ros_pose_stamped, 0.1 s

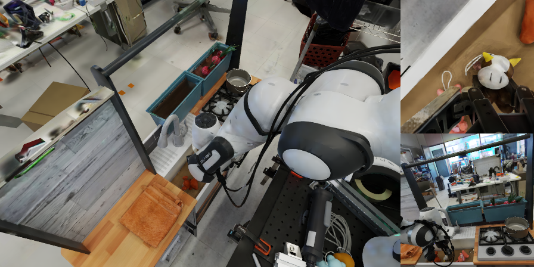R 608 -41 -60, 2 -1 -100, 67 74 1, 33. Camera 369 302 841, 32 -44 -84, -80 -59 0
pose: {position: {x: 0.6080, y: -0.0410, z: -0.0601}, orientation: {x: 0.360, y: 0.933, z: 0.001, w: 0.011}}
gripper: {position: 0.0334}

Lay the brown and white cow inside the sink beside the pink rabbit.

pose: {position: {x: 0.6162, y: -0.0389, z: -0.0722}, orientation: {x: 0.365, y: 0.931, z: 0.008, w: 0.014}}
gripper: {position: 0.0001}
